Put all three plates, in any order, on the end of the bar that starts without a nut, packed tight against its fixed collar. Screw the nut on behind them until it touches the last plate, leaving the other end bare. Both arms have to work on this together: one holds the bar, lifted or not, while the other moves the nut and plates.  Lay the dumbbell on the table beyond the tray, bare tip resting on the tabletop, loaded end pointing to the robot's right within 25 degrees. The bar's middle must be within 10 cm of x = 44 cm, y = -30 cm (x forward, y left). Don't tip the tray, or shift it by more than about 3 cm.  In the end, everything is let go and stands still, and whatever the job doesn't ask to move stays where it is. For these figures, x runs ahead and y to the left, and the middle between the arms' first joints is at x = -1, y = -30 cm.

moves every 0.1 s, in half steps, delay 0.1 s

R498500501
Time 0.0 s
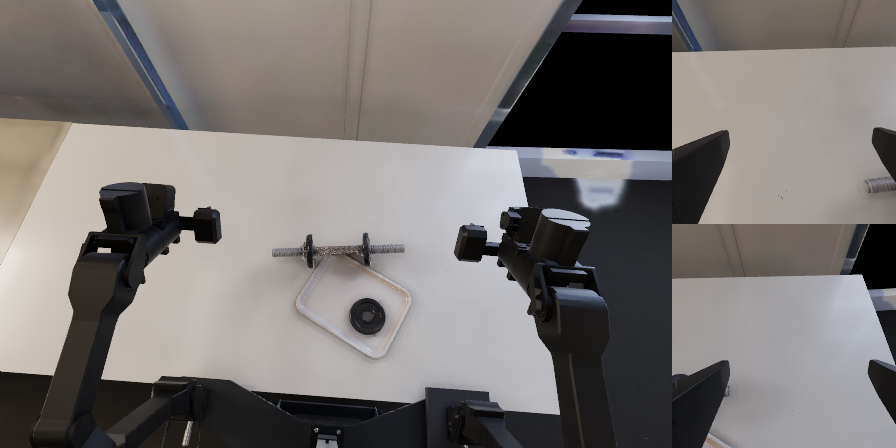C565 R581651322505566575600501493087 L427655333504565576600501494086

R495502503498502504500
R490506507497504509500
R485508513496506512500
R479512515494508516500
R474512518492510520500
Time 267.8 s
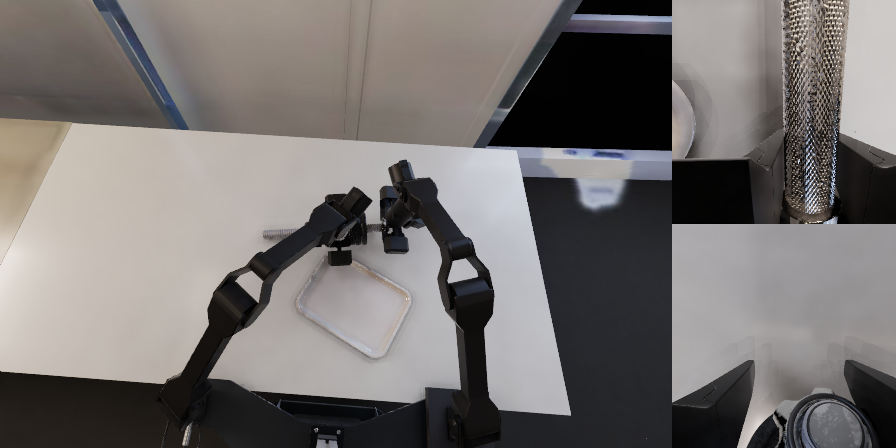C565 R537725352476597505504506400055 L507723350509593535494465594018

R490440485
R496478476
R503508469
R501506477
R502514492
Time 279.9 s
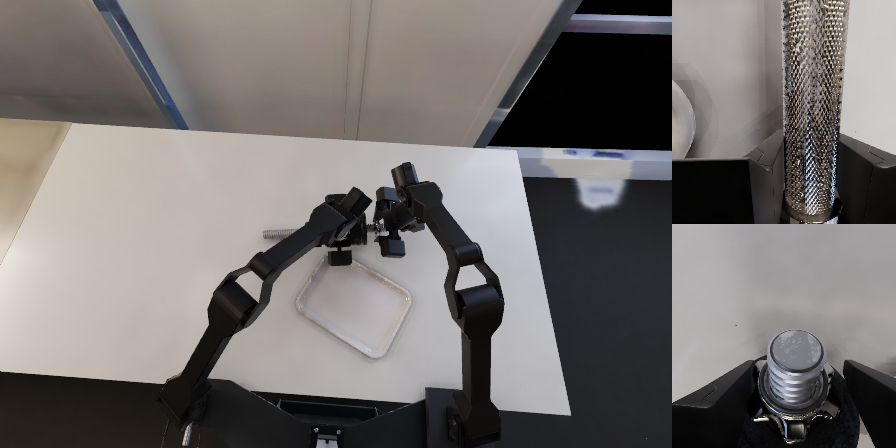C565 R531721348461592506505508400055 L508723350509593535494465594018

R504532499
R504530499
R501516512
R499504523
R496498529
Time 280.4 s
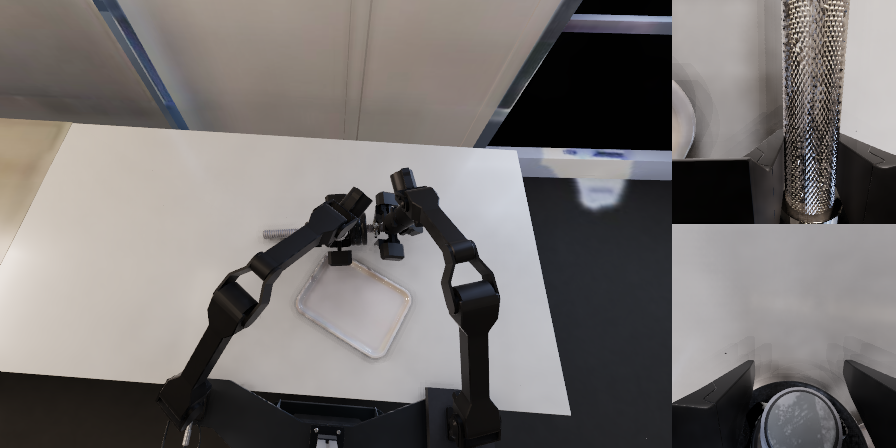C565 R531727349461592504505507400055 L508723350509593535494465594018

R498498521
R493460505
R488422494
R490438485
R496476476
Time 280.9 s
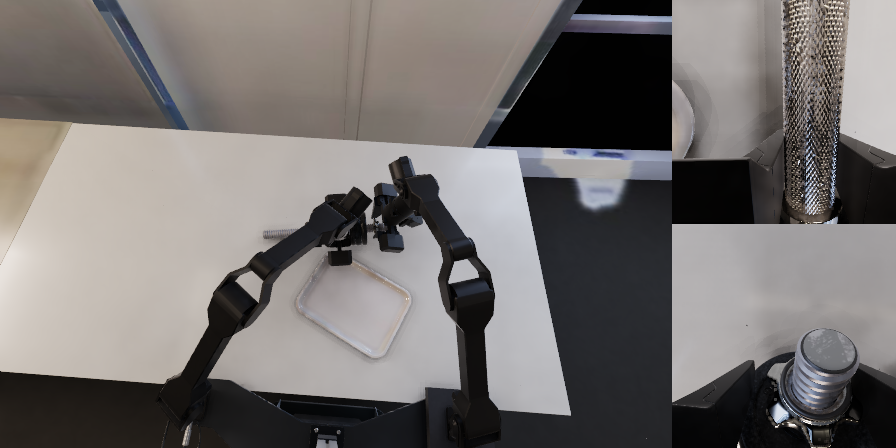C565 R529716350461592504506507400056 L507723350509593535493465594018

R502504472
R501506477
R502514492
R502524499
R503532501
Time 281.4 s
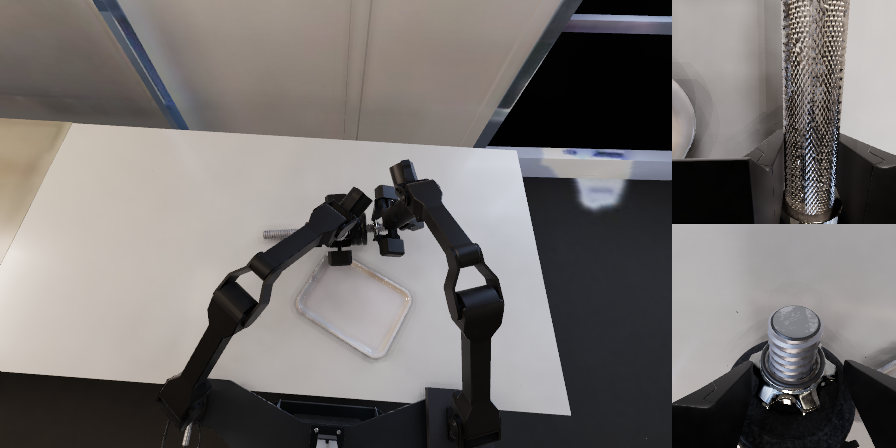C565 R529718348461592506505509401055 L508723350509593535494465594018

R504534499
R504534499
R504534499
R503530501
R501516512
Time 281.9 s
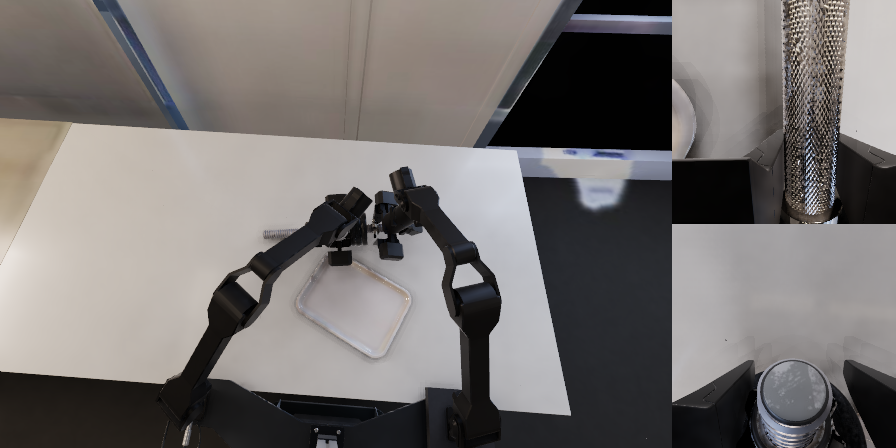C565 R530725348461592505505507400056 L508723350509593535494465594018

R499504523
R496496529
R498498521
R493460505
R488422494
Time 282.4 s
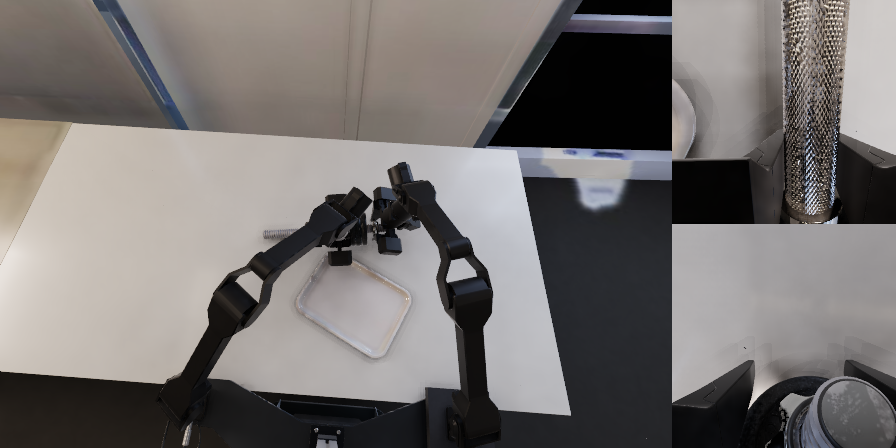C565 R530726352461592504505506400055 L508723350509593535494465594018

R490438485
R497476478
R502506472
R501506477
R502512492
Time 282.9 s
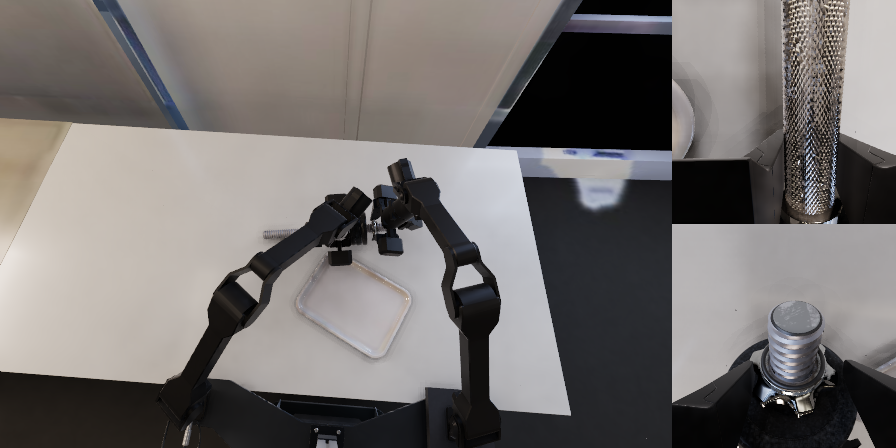C565 R528717348461592506505508400055 L508723350509593535494465594018

R502524499
R504532499
R504534499
R504534499
R503534501
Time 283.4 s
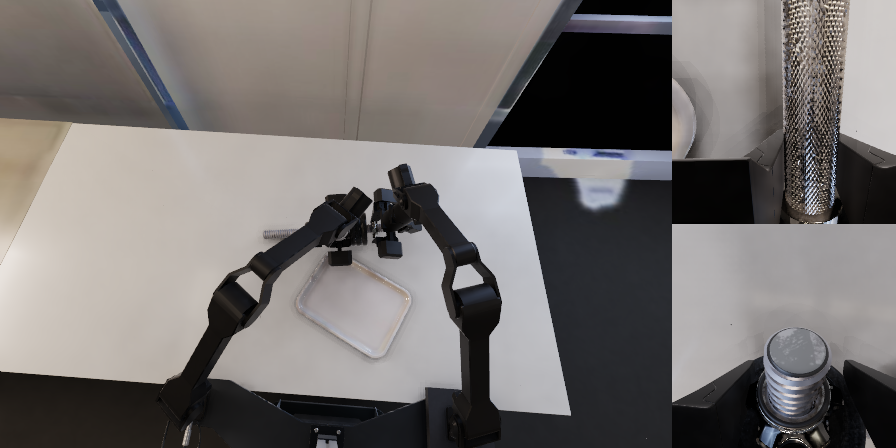C565 R529722348461592506505508400056 L508723350509593535494466594018

R503530501
R500516510
R498504521
R499498530
R499498523
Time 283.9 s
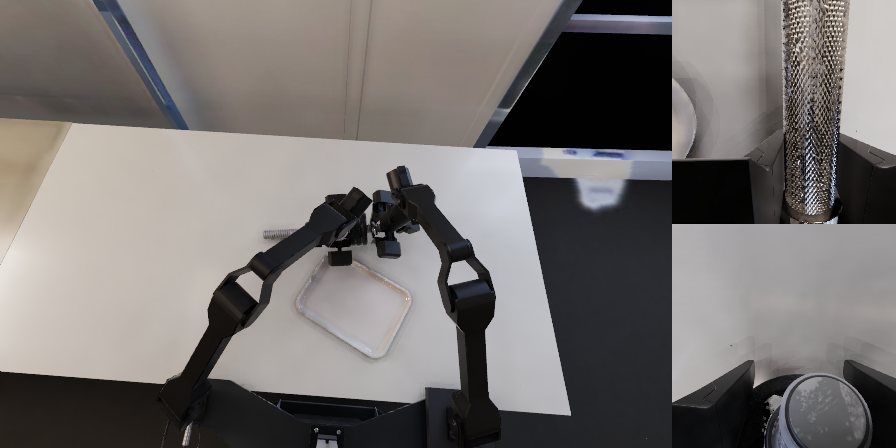C565 R529727350461592505505507400055 L508723350509593535494466594018

R493460505
R487422492
R491440484
R497476478
R503504473
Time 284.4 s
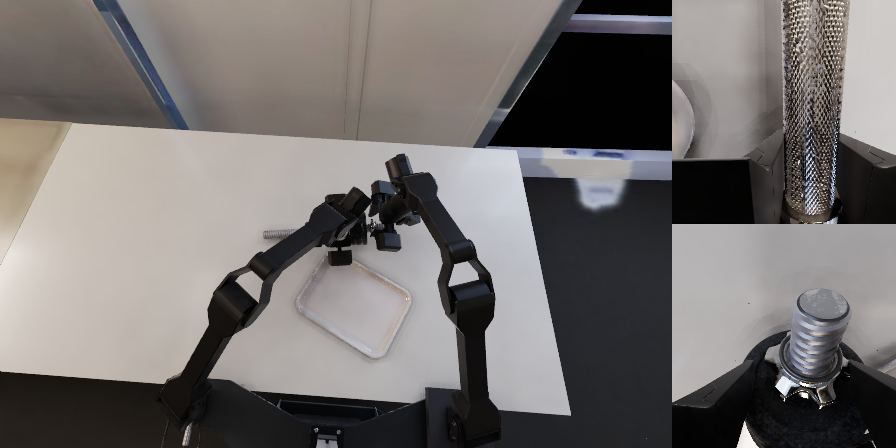C565 R527717350461592504505507400055 L508723350509593535493465594018

R501506477
R502512492
R502524499
R502532499
R503534501
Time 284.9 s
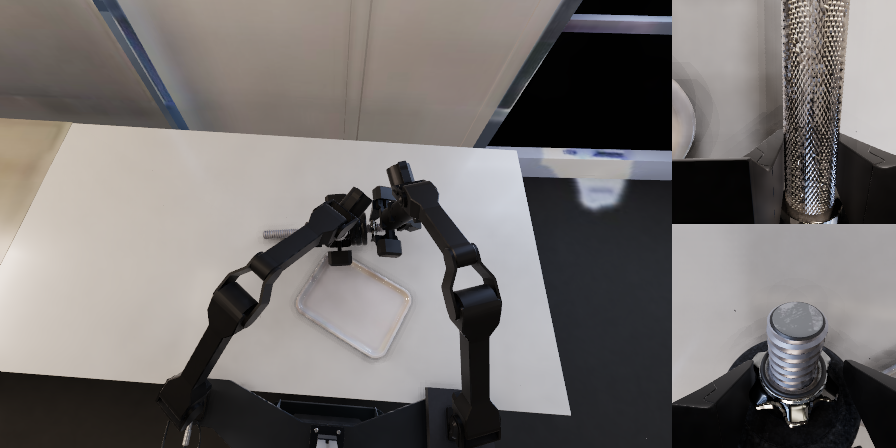C565 R528719348461592506505509400055 L508723350509593535494465594018

R504534499
R504534499
R504530499
R502516510
R499504523
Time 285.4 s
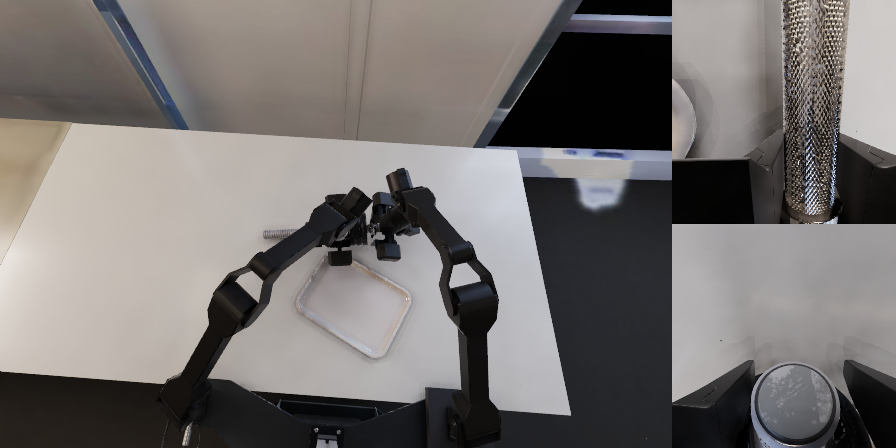C565 R529727348461592505505507400055 L508723350509593535494465594018

R496498529
R499498523
R493460505
R488422494
R491438484
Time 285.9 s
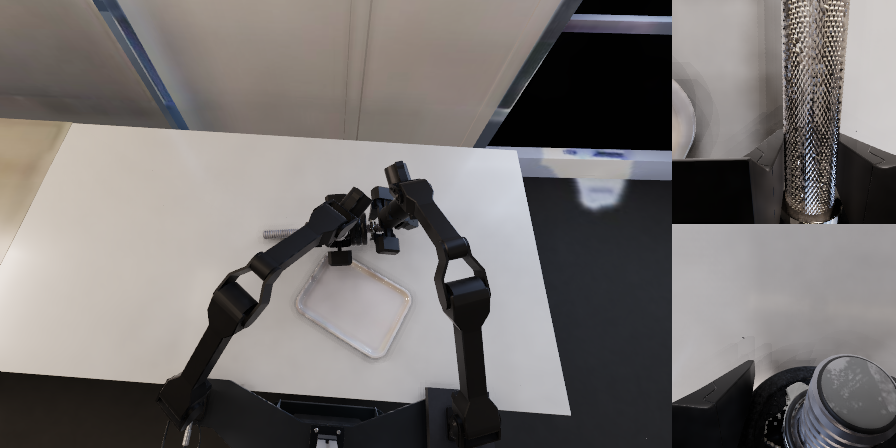C565 R528723351461592503505505400056 L508723350509593535493465594018

R496476476
R502506472
R501508477
R500512493
R502524499
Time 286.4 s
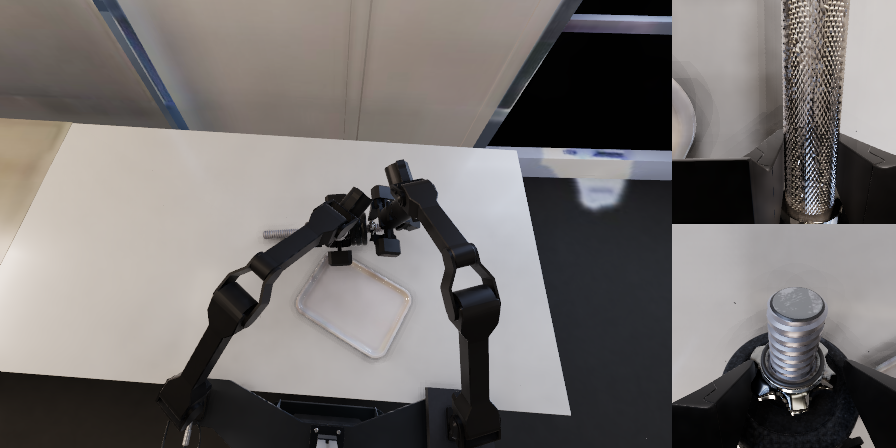C565 R527717348461592506505509400055 L508723350509593535494466594018

R503532501
R504536499
R504534499
R504534499
R503528501
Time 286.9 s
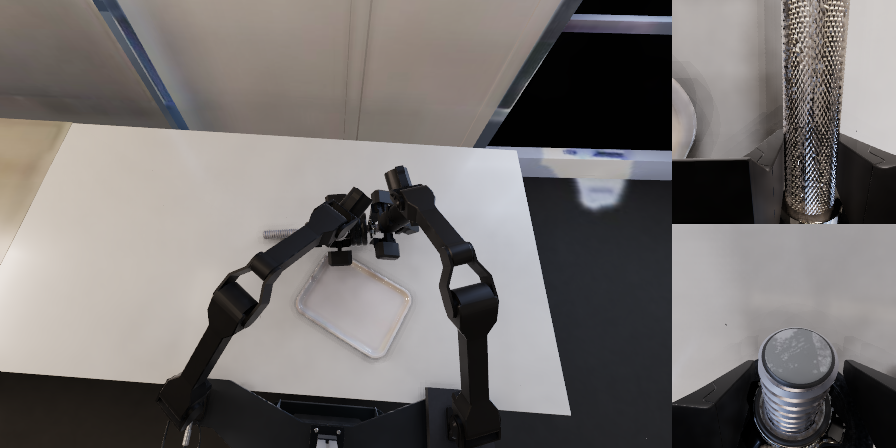C565 R528724348461592505505508400056 L508723350509593535494466594018

R501516512
R499504523
R498498528
R498498521
R493462505
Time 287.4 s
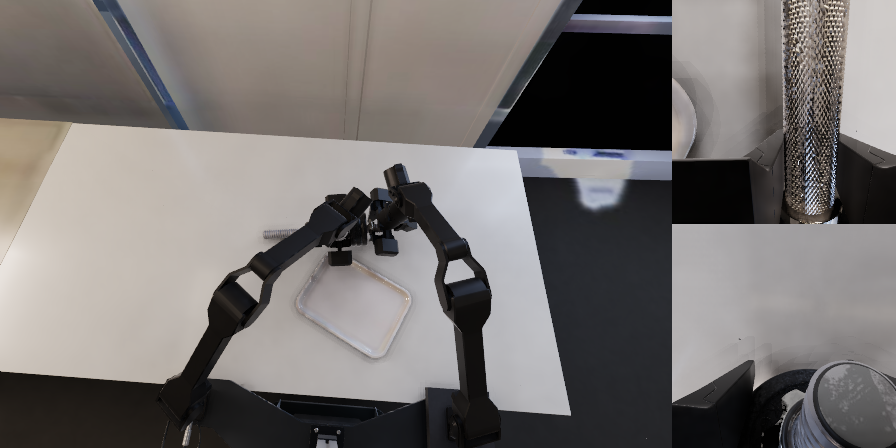C565 R528727351461592504505507400055 L508723350509593535494466594018

R488420494
R491438484
R497476478
R501504473
R501506477
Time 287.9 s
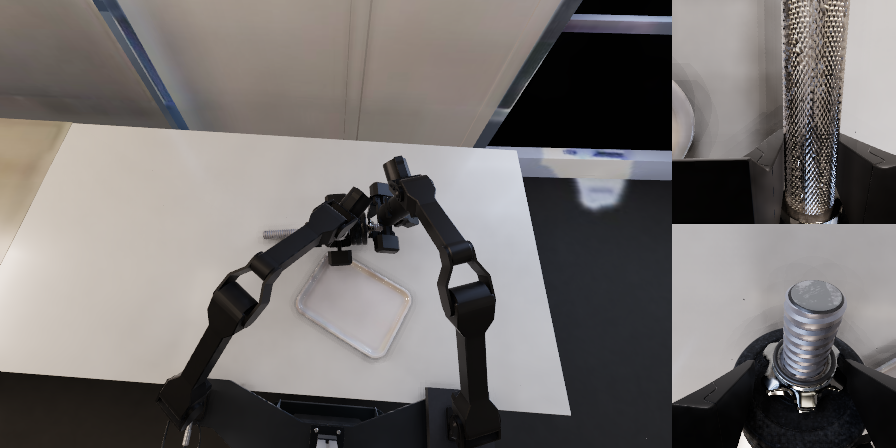C565 R526717349461592505505507400055 L507723350509593535493465594018

R500512490
R502524499
R502532499
R503536498
R503536498
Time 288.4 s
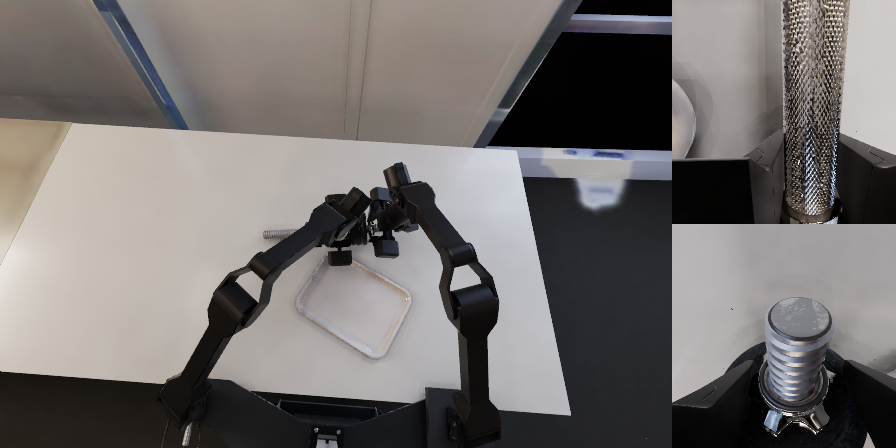C565 R527721348461592506505509400055 L508723350509593535494466594018

R503534501
R503530501
R501514512
R499504523
R496498529
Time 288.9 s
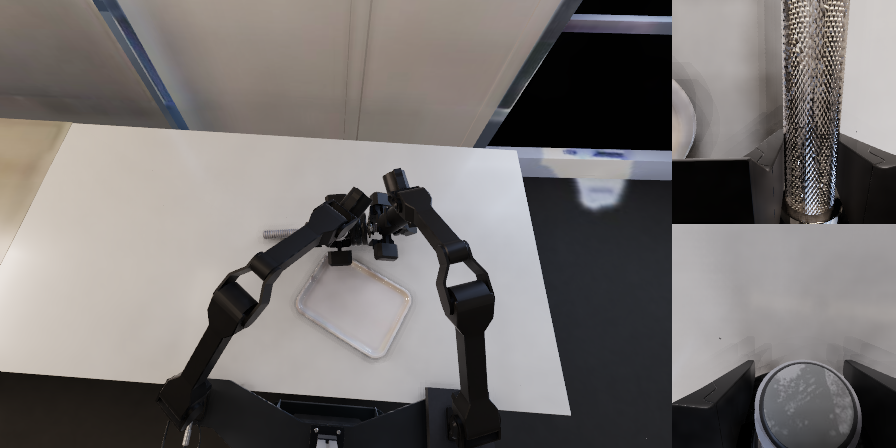C565 R527727349461592505505507400055 L508723350509593535494466594018

R498498521
R493460505
R487420495
R490438485
R494474477
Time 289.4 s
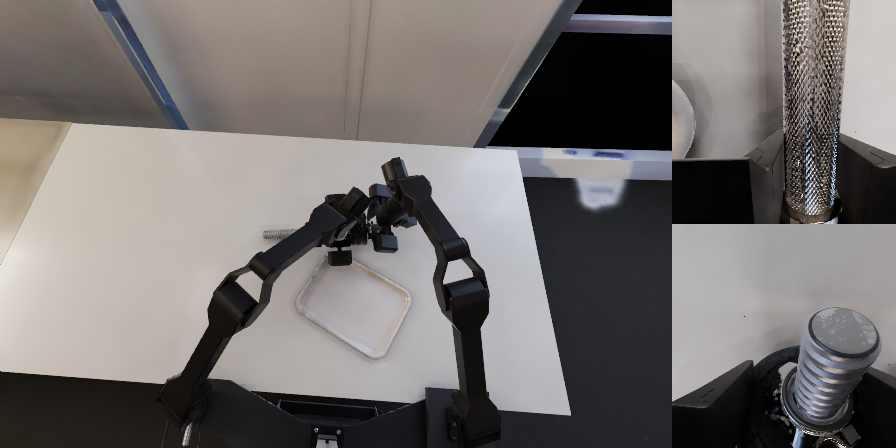C565 R526719351462593503505506400056 L507723350509593535493465594018

R497502471
R498504477
R498514487
R498526497
R501534497
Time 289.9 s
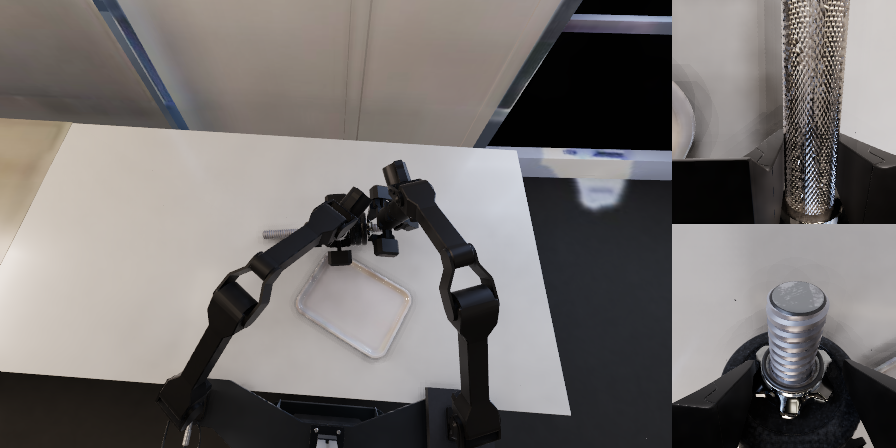C565 R526718348461592506505509401055 L507723350509593535493465594018

R502536499
R501536497
R502536499
R502530499
R498518508
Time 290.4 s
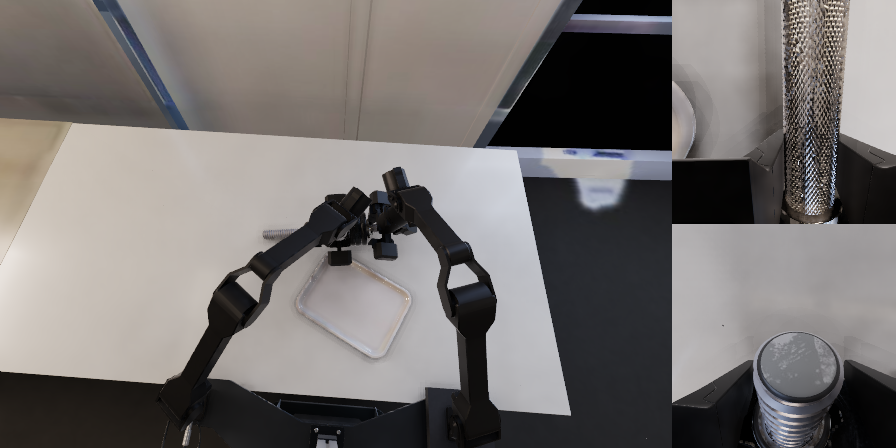C565 R527726348461592505504508400055 L507723350509593535494466594018

R495504521
R496498529
R498500521
R493458507
R488420496
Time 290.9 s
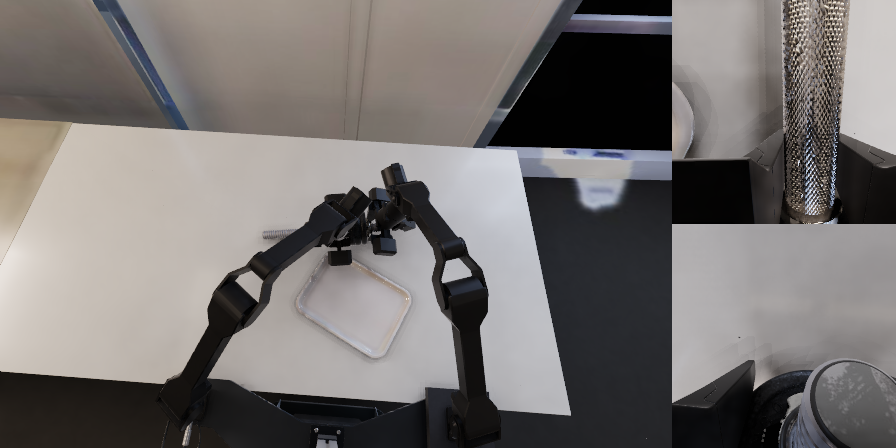C565 R527727351462592503505506400055 L507723350509593535493465594018

R490436485
R496474476
R499502471
R497506475
R499516488
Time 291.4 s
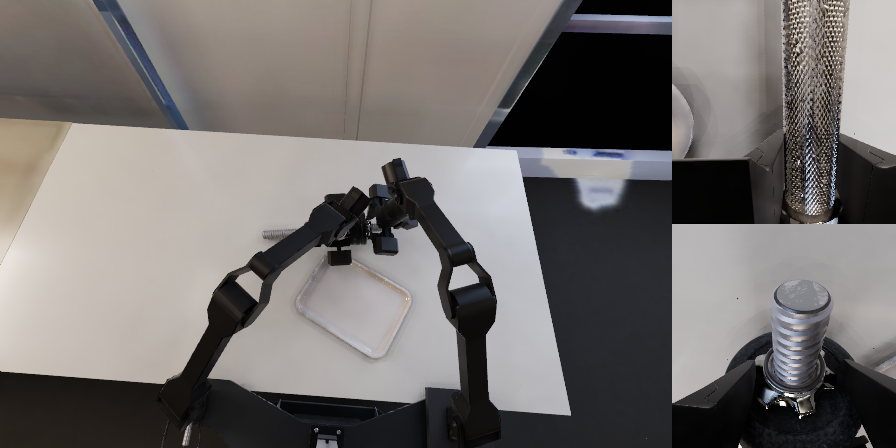C565 R526717348462592506505508400054 L507723350509593535493465594018

R499526496
R501532497
R502536496
R502538499
R502538499
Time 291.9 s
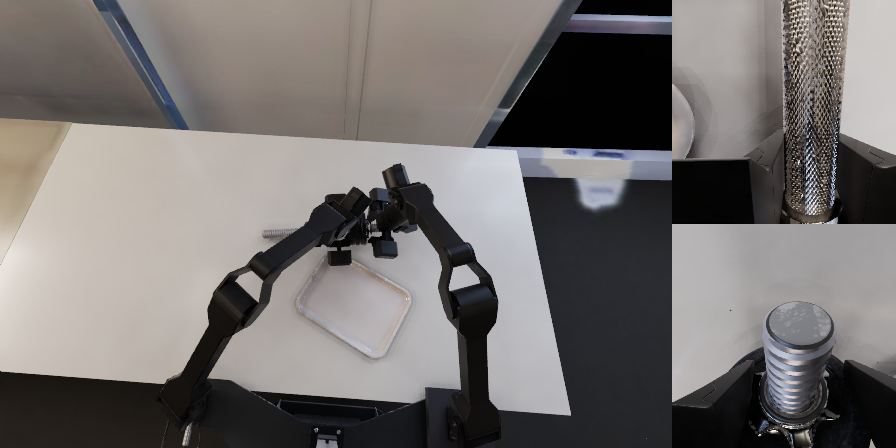C565 R526722348461592506504509400056 L507723350509593535494465594018

R502534496
R500518510
R498504521
R498498528
R499498523
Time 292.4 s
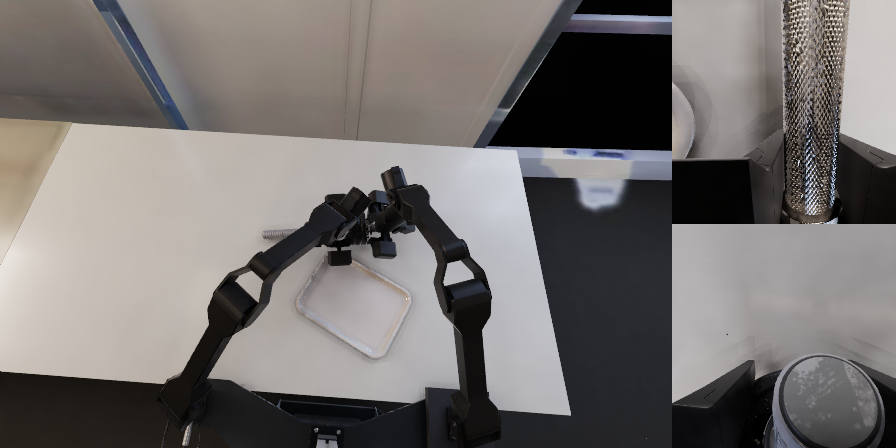C565 R526727350461592504505507400055 L507723350509593535493465594018

R493460507
R488420494
R490436492
R494470492
R500500500500500500500
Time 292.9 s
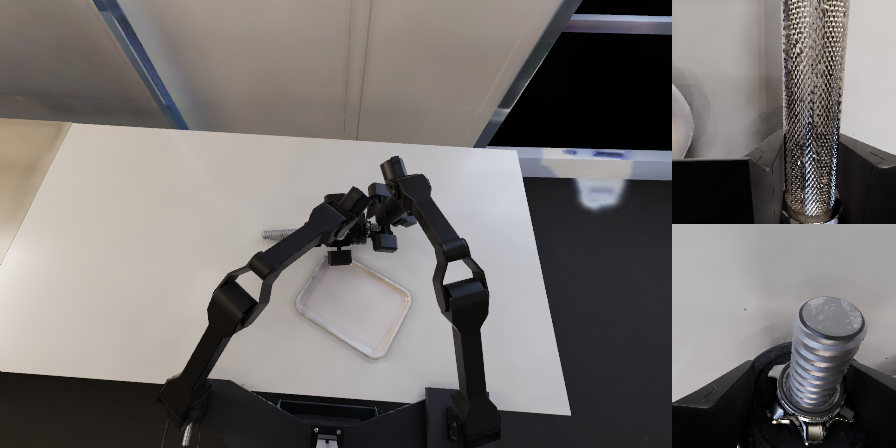C565 R526722350463593502505504400055 L507723350509593535493465594018

R500500500500500500500
R504516495
R499506496
hold
hold
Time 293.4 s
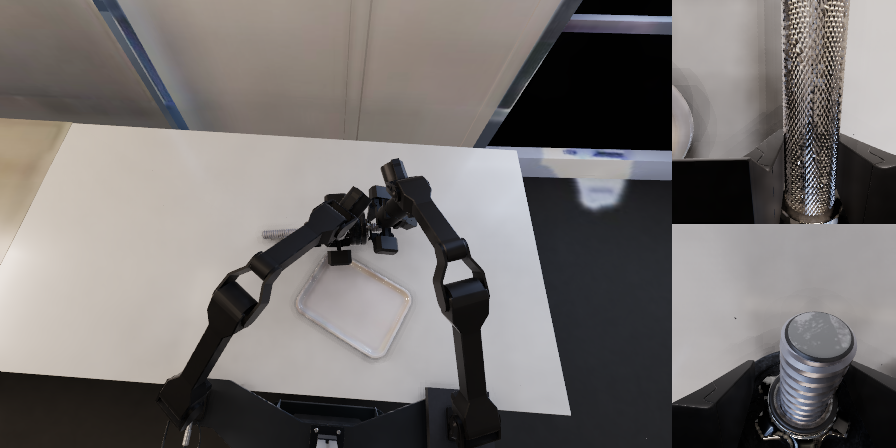C565 R527722350463593501505503400055 L507723350509593535493465593018

hold
hold
R500502500500500500511
R500500500500500500511
R501502497500500500506
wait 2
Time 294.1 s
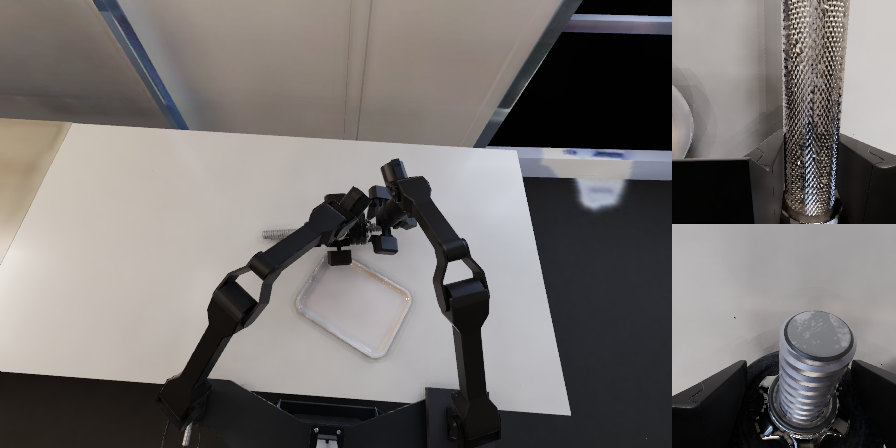C565 R526722349463593501505503400065 L507723350508593535493465593018

hold
hold
R497480499504500502500
R495460496508500504500
R496470498506500505500
R499490498
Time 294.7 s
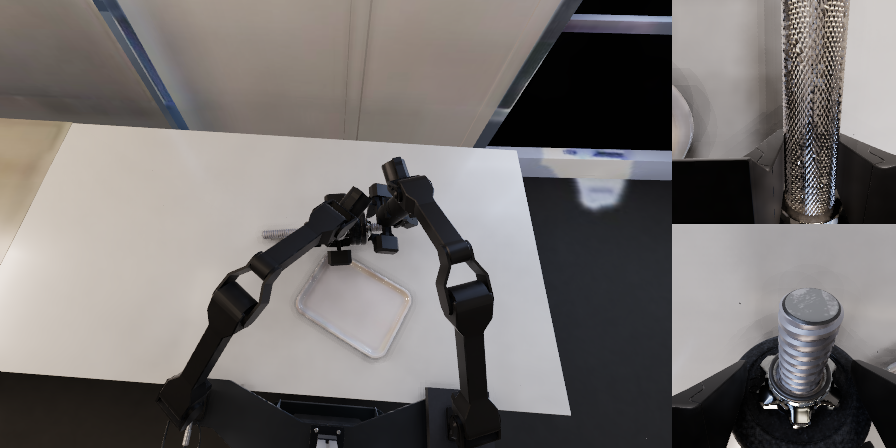C565 R526717349461592504505507400065 L507723350508593535493465593018

hold
hold
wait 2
R497506502499498498500
R492510503
R493504493502498499490
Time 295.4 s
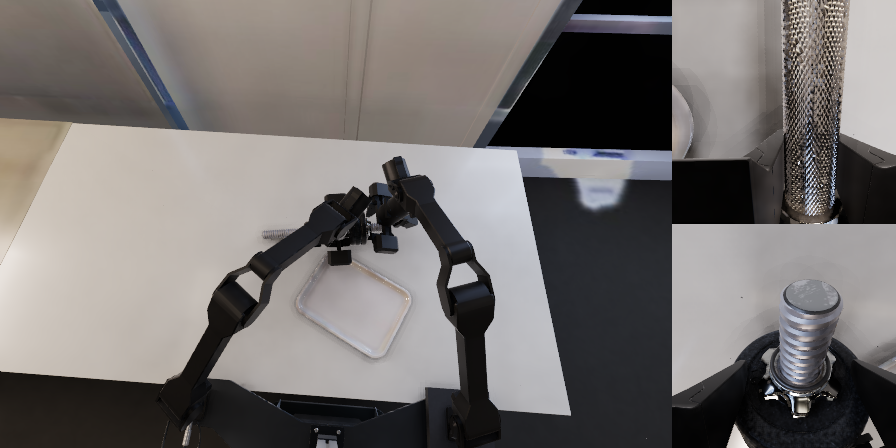C565 R525717349461592504505507400065 L507723350508593535493465593018

R498502480500498500490
R499512484
R498524494
R499530498
R500536500
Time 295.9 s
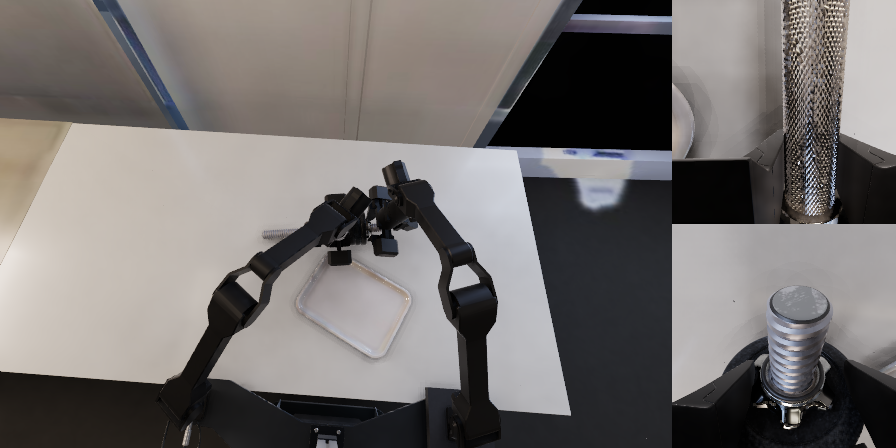C565 R526719348461592506505508400055 L507723350508593535493465594018

R502536499
R502534499
R502530499
R499516513
R497504524
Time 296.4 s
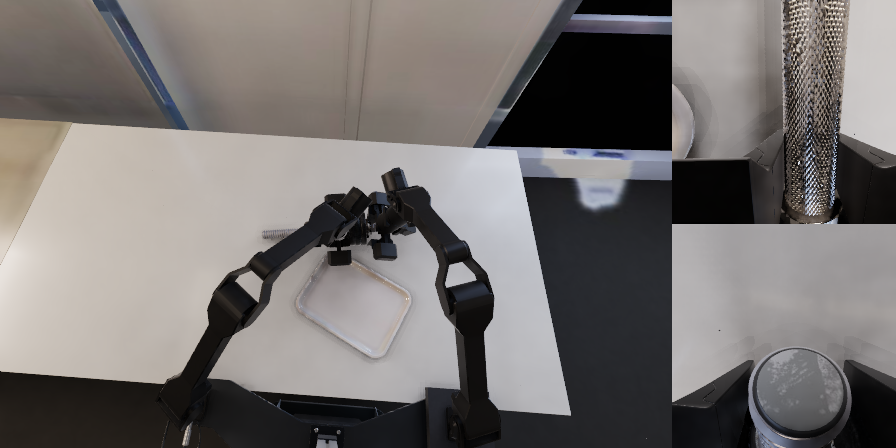C565 R526727348461592504506507400056 L507723350508593535493465594018

R498498528
R499498523
R493460505
R488420494
R489438484
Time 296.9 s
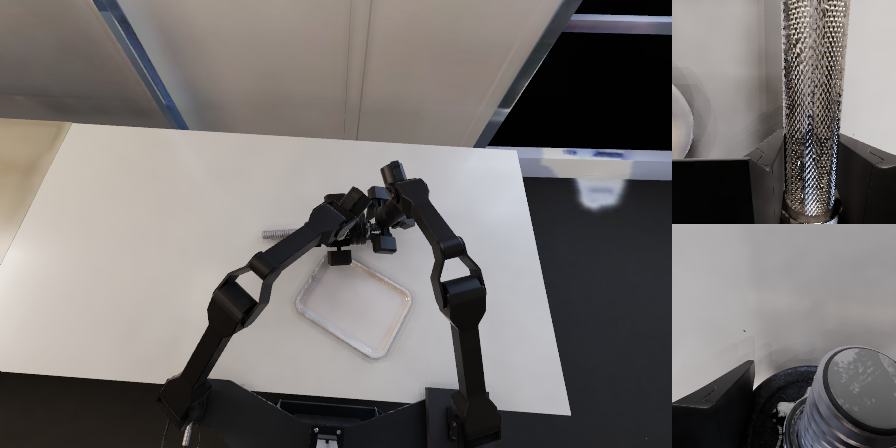C565 R526724352462592502506505400056 L507723350508593535493465593018

R494472477
R498500472
R498504477
R499514488
R501524497
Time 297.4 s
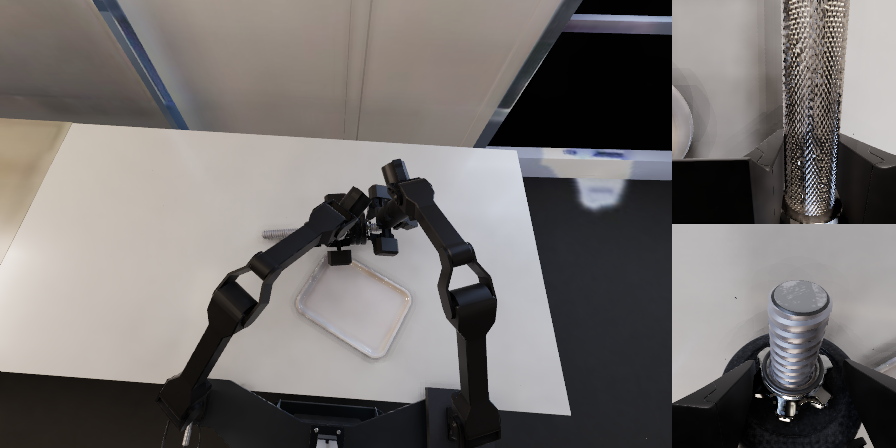C565 R525718348461592505506508401055 L507723350509593535493465593018

R500530500
R501538497
R502536499
R502536499
R503528501
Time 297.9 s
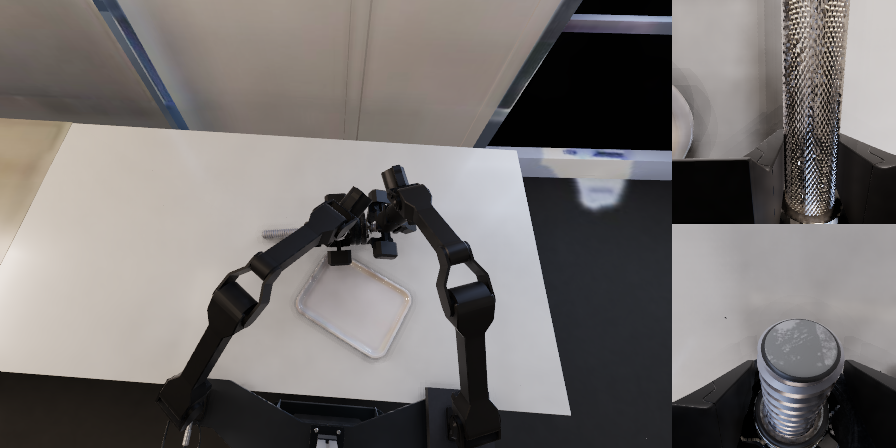C565 R526724348461592505506507400056 L507723350508593535493465593018

R501514512
R499504523
R496498529
R498498521
R493460505
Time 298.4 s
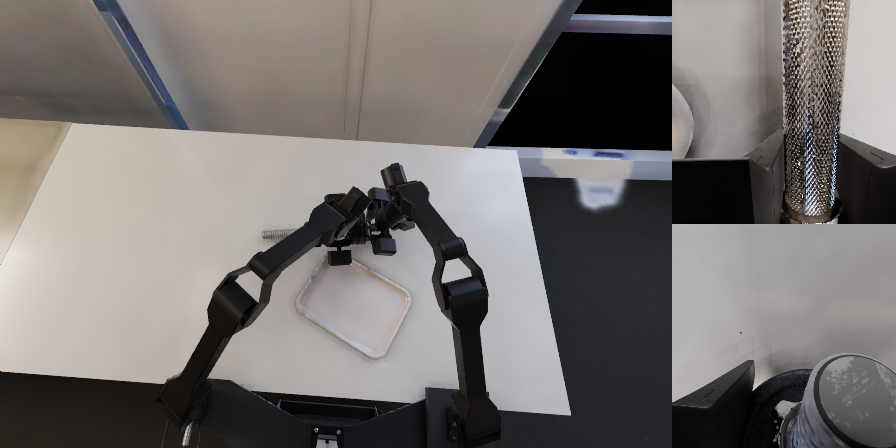C565 R526727352461592504506507400056 L507723350508593535493465593018

R488422494
R491438494
R493472493
R497496492
R497498492
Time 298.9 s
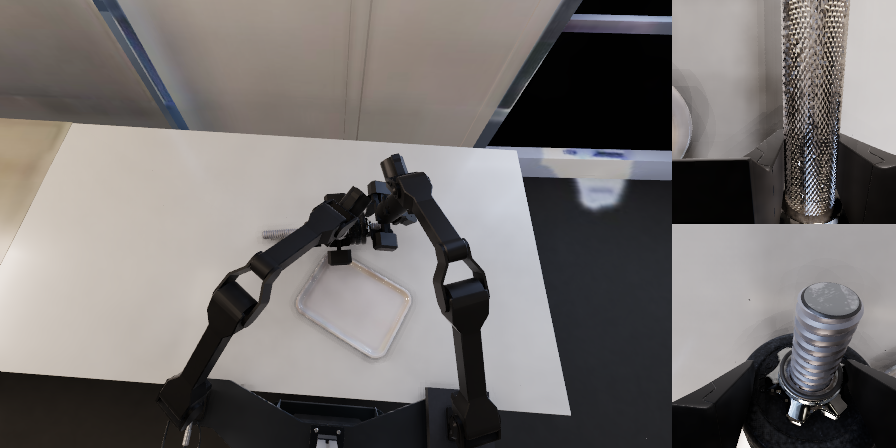C565 R525718351462592504506506400056 L507723350509593535493465593018

R496498491
R497500492
R497500495
R497500495
R497500495
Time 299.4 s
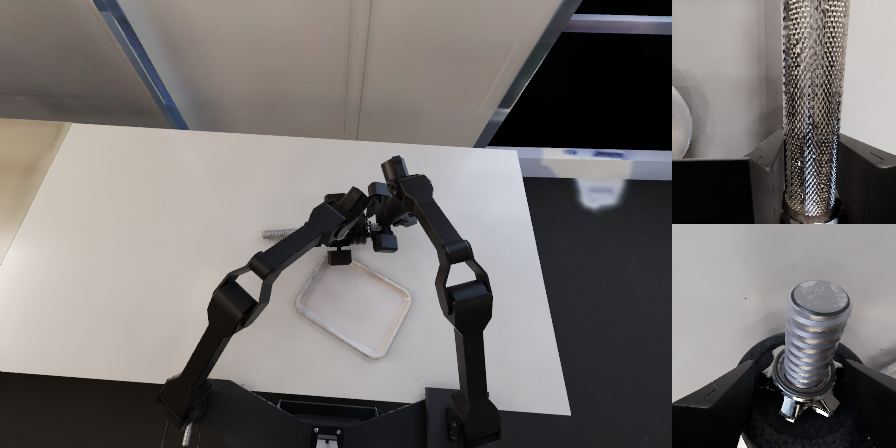C565 R525718350461592504506507400055 L507723350509593535493465593018

R496500498
R494500499
R496500498
hold
hold
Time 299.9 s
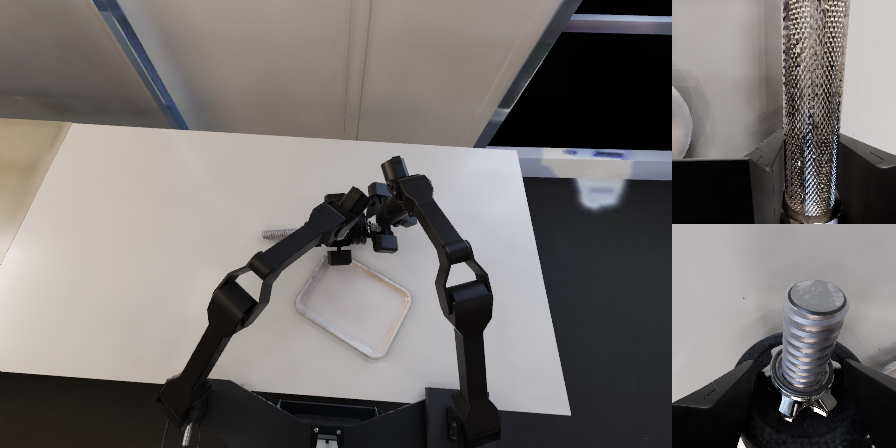C565 R525718350461592504506507400055 L507723350509593535493465593018

hold
R497502499516498499510
R499504503532496500511
R498504501540494501506
R499504503541494503500
R499502503541494503500
R499502503540494501500
